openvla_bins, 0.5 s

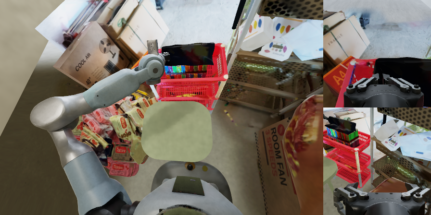R 657 47 358, -21 -45 87, 89 -46 -3, 104. L 11 -296 743, 16 -51 85, 98 -1 -20, 9. Camera 1330, -19 -37 -91

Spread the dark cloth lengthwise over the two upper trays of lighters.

128 128 128 128 128 128 255 127 132 128 98 120 141 0
